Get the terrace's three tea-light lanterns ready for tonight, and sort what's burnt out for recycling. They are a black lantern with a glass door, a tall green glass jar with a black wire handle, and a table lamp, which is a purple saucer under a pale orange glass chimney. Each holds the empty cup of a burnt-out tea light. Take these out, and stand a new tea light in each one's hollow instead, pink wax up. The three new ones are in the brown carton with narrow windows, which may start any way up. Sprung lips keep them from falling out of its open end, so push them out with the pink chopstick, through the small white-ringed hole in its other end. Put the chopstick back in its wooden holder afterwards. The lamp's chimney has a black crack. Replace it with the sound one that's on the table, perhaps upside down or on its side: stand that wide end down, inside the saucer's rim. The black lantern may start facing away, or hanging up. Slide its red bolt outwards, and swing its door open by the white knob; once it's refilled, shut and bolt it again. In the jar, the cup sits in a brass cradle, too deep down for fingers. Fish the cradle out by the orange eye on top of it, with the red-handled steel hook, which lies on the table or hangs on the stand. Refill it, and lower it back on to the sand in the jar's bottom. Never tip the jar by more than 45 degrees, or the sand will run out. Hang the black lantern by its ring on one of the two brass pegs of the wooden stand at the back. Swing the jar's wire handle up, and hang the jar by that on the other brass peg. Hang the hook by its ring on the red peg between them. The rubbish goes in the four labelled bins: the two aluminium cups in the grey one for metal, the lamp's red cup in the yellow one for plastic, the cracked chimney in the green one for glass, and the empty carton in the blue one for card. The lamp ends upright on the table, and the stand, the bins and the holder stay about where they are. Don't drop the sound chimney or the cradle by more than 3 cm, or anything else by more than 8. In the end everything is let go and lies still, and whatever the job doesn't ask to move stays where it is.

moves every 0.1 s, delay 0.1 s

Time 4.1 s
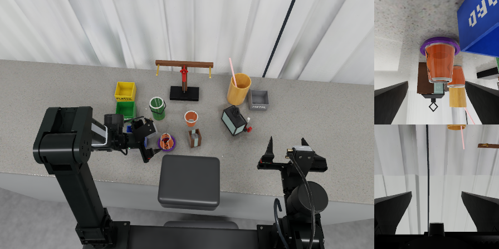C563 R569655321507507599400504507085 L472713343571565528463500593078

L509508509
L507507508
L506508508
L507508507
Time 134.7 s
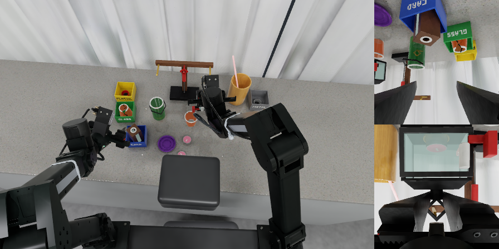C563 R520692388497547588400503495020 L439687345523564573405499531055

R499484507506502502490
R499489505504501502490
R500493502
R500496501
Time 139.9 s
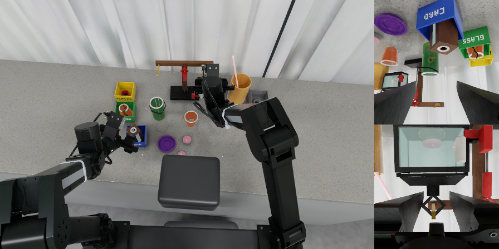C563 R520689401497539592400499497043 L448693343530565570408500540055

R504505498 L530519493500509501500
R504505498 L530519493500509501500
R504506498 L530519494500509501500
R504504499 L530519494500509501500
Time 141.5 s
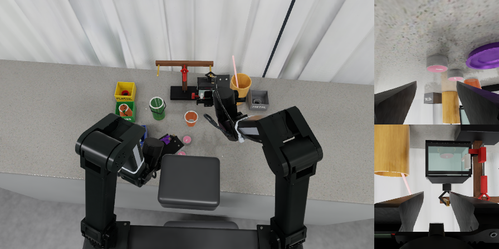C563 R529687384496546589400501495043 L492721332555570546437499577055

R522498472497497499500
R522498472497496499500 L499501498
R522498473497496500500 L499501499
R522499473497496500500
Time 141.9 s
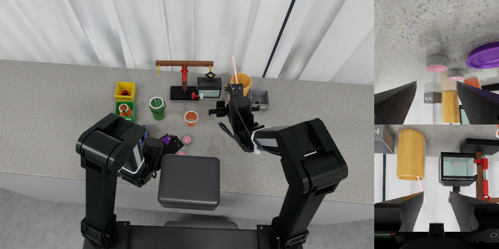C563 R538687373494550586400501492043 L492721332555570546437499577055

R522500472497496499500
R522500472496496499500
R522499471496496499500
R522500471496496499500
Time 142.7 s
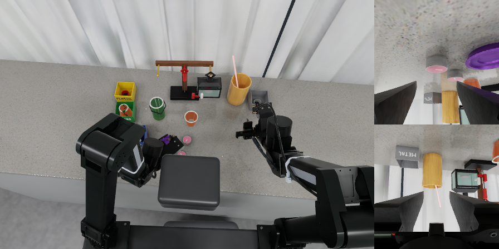C563 R558686351489558581401501486043 L492721332554570546436499577055

R511501481497496500500
R509501485498497500500
R508501486498497500500
R508500488498497500500
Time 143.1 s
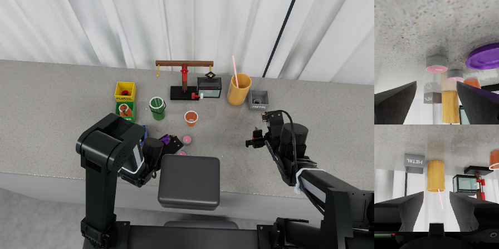C563 R563686344487561578401501483043 L492721332555570546436499577055

R506500490
R504500491
R503500493499498500500
R503499494
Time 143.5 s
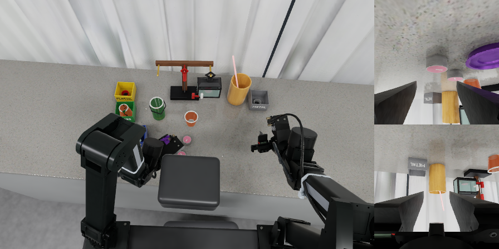C563 R566686340486563577402500482043 L492721332555570546436499577055

R503499494
R503499494500498499500
R501499495
R499499497
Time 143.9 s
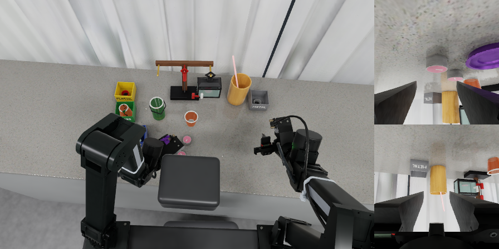C563 R568686338486564576402501481043 L492721332555570546436499577055

R499499499
hold
hold
hold
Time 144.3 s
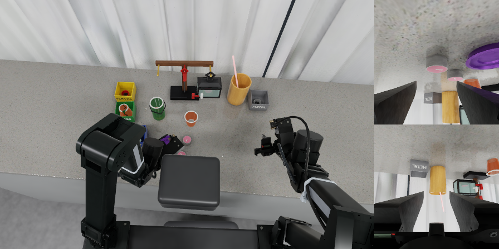C563 R568686338486564576402501480043 L492721332555570546436499577055

hold
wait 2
L502506501
L504511503
L505511504
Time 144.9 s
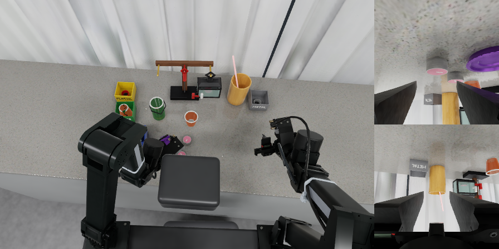C563 R568686338485563576402501480043 L492723332554571545437500577055

L504506505
L503505504
L503505504
L503506504
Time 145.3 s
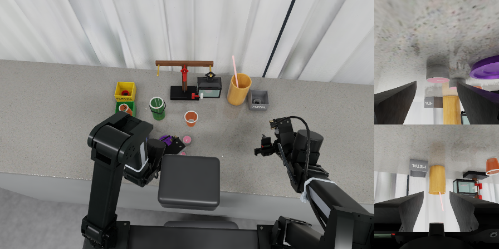C563 R568686338485563576402501480043 L493726333555571545437500578055

L503505505
L503506504
L502503503
L501501502
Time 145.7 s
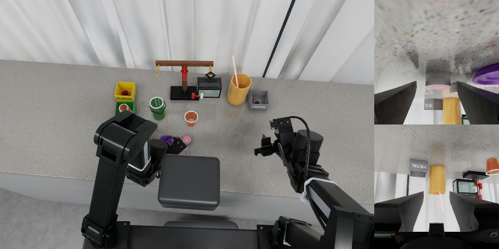C563 R568686338485563576402501480043 L494728333555571545437500578055

L500499502
hold
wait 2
L500500501500499500472
L500501500500500500472
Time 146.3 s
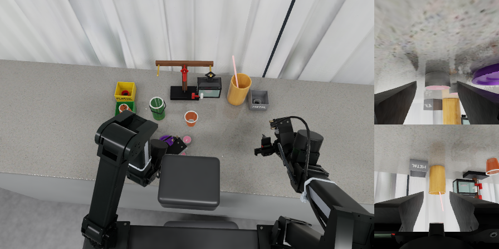C563 R568686338485563576402501480043 L494729334555570545437499577049

L500501499500501500484
L500500500500501500494
L500492499500500500494
L500484499500500500494
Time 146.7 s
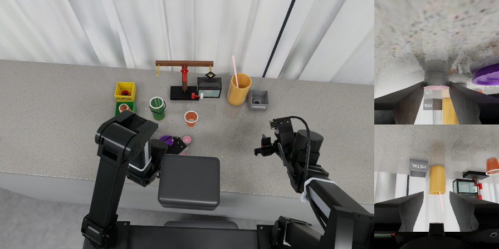C563 R568686338485563576402501480043 L494728334555570545437499577033

L493483506500494500504
L484488512499488500500
L478495516498483500500
L478497518499482500500
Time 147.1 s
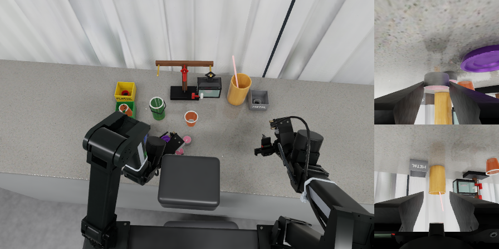C563 R568686338485563576402501480043 L491723337550570551430499571033

L478499518499481500500
L479499518500482500500
L486499513500488500500
L488499511500490500500
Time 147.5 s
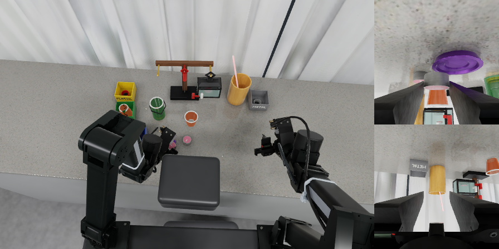C563 R568686338485563576402501480043 L484722342538571560416499554033

L489499510500490499500
L488499510500490500500
L492500507500493500500
L495503505500495500500
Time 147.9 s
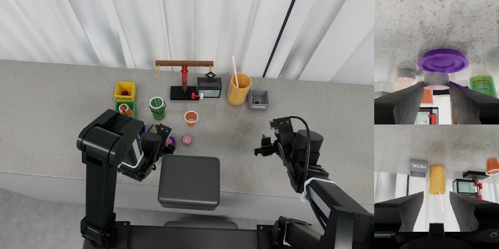C563 R568686338485563576402501480043 L480722346531571564410500544033

L496506503
L497507503
L497506504501498500500
L498505504
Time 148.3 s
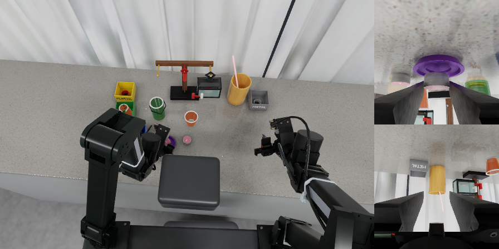C563 R568686338485563576402501480043 L479725346529571564409500541033

L498502503
L499500503
L499500502
hold
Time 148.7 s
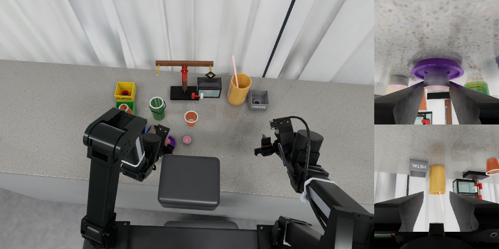C563 R568686338485563576402501480043 L479726347529571565409500541033

hold
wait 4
R487506507501493501500 L501503500
R475513514502486502500 L502507500
R479508513503488502500 L502506500
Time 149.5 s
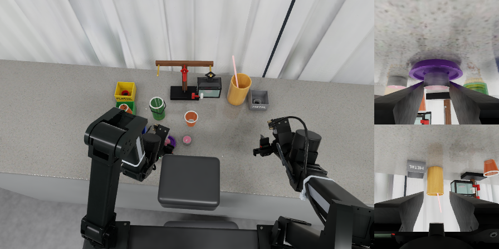C563 R565689339481564574403500475043 L478727347528571565408500540033

R479505516505488501500 L501502500
R474509519506485502500
R476508516505486502500
R475507517505486502500 L501500499500500500517
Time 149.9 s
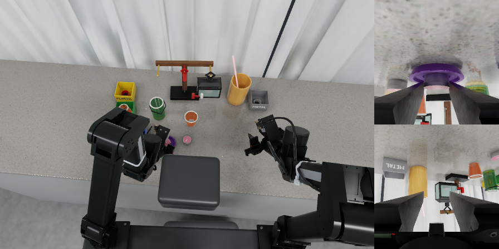C563 R557694343466561572409498459043 L479727347528570565408500540033

R471510519505484502500 L501501499500500500517
R475510515504486502500 L500501499500500500511
R475510515504486502534 L500501499
R471512517505484502534
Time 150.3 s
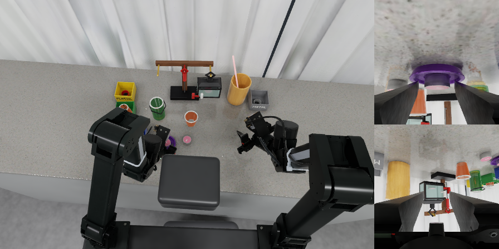C563 R548698349452557567417497444050 L479728347528570565408500540049

R475511513504486502521
R475511513504485502500
R471513515504483503500
R474512511503486503500
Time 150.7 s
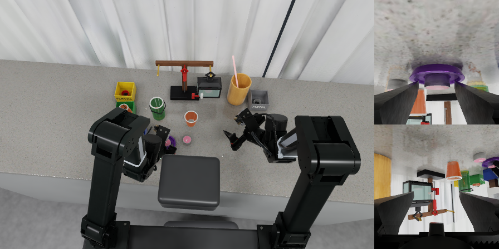C563 R538702355439552559429498429077 L479728347528570565408500540049

R474513511503486502500 L497490496
R471515514503484502500 L494480492
R475514510502486502500 L495480494
R475515508501485502500 L487480496500499500500
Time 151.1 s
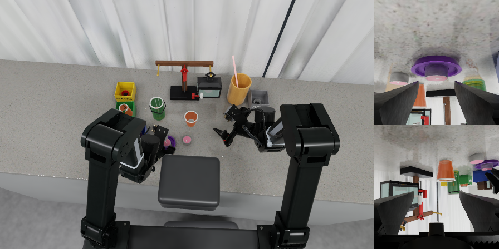C563 R529707361427548549444499417077 L478723345528570566408500540049

R472517511502483503500 L479477496
R475516508501486502500 L481479498
R478515504500488502500 L481481498501500500500
R479514506500488502500 L477479498
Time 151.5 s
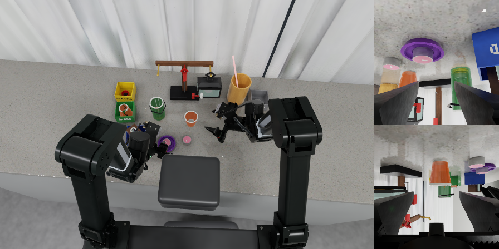C563 R520712366418544537459501409077 L471715345526569567407499537049

R477516506500487502500 L473475500502499500500
R486512501499491501500 L473476499
R494508496499495501500 L473477499500500500500
R498505496 L473477499501500499500
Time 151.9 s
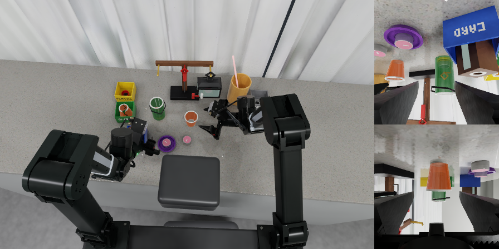C563 R514715369414542528470502404077 L460705345525567570406499534049

R499505497 L474477498
R499504498 L475476499501500500500
R499504498 L479479499
R499503498 L486485499
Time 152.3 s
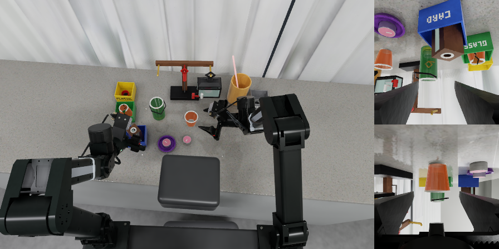C563 R514716368413542526471501404077 L449696345523566572405499531049

R499501499 L489487499500501499500
L490487500
L490487501
L492489501501501500500
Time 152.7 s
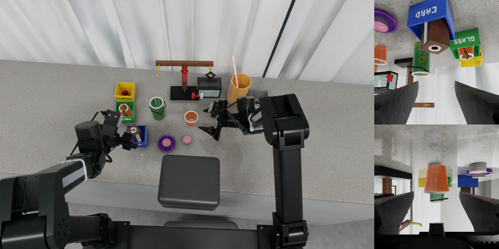C563 R513716368413542526472501404077 L443692345522566572405499530049

L495491500
L496492501
L496492502
L495491502502501499500
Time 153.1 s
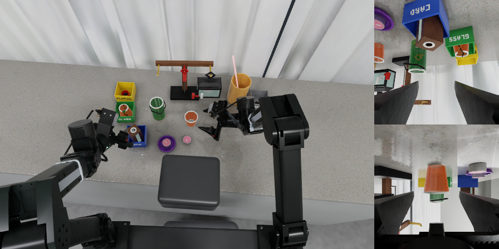C563 R513716368413542526472501404077 L441689345522566572405499530049

L495491501
L497492501
L500494502
L501495502
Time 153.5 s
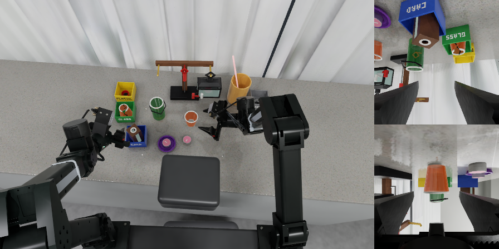C563 R513716368413542526472501404077 L439688345522565573404500529049

L501496502
L501496501
L501496501
L501497501
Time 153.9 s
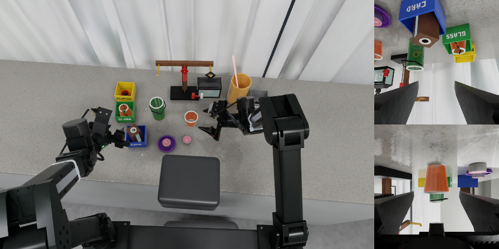C563 R513716368413542526472501404077 L439687345523565573405500530049

L501498501
hold
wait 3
R491505503
R481509506
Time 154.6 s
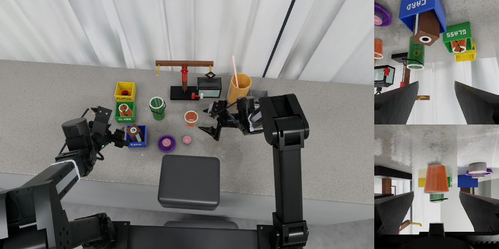C563 R513716368413542526472501404077 L439687345523564573405500531049

R478511507
R480510508
R484510509499503499500
R484510509
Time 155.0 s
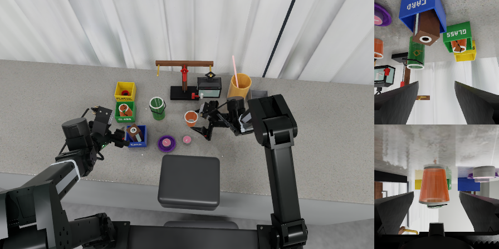C563 R505720370412541524474501404077 L439687345523564573405500531049

R490506506
R498503504
R502501504500502499463
R502501504500502499463
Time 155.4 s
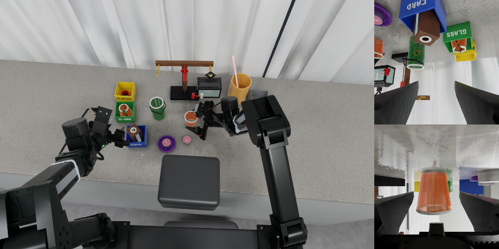C563 R501722371412542525473501404071 L439687345523564573405500531049

R503501503500502499476
R503501502500502499489
R503501502500501499489
R502501502500501499489
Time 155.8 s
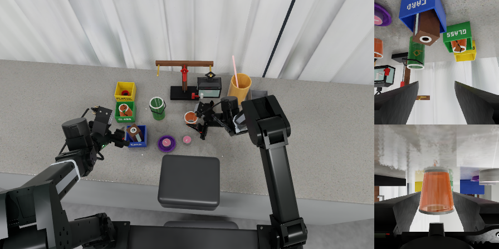C563 R501722371413542525473501404052 L439687345523564573405500531049

R502501502
R502501501
R502492500
R503483500
R506483494499499493490
R508486489499497487490
R510494484497496483490
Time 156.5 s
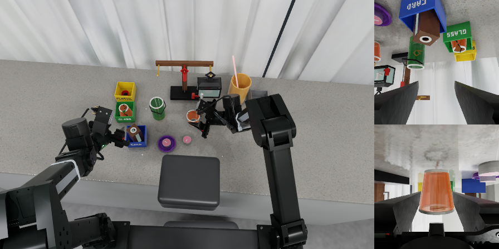C563 R504718371417549526470501405052 L439687345523564573405500531049

R511499481496495481490
R511500480496495481490
R511499480497495482490
R511498482497495482490
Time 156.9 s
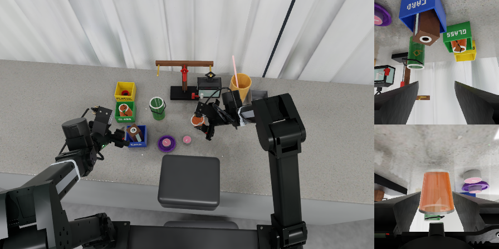C563 R510718365431570521474503404052 L439687345523564573405500531049

R511498482496495482490
R511497482496495482490
R511496483497496482490
R511496484497496482490
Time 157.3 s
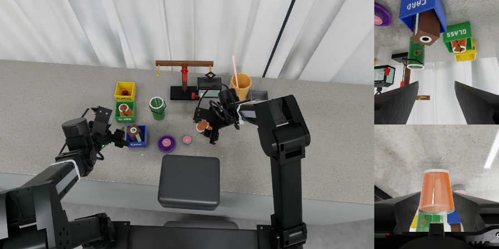C563 R516719359451586514479504402052 L439687345523564573405500531049

R511496485497496482490
R511496485497496482490
R511496484496496482490
R511497484496496483490
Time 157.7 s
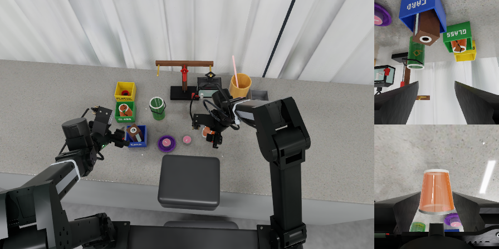C563 R522719353475596509484505401052 L439687345523564573405500531049

R511497484496497483490
R512498485497497482490
R511499485497497482490
R506499490497498489490
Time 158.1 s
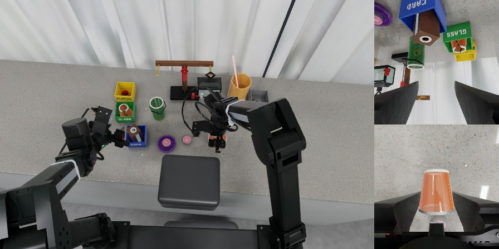C563 R528719348500600505490505401052 L439687345523564573405500531049

R505501491497499491490
R505502490497499491490
R504503489497499491490
R502502492498499494490
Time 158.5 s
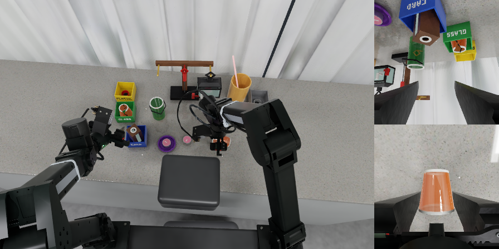C563 R531720345515599502493504400052 L439687345523564573405500531049

R502501493498500495490
R502501493498500495490
R502502492497499494490
R502501492497499494490
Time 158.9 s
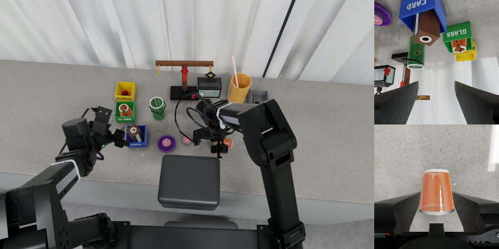C563 R533721343523597501494502400052 L439687345523564573405500531049

R501501493498499495490
R499500495499500497490
R497500497
R497499497
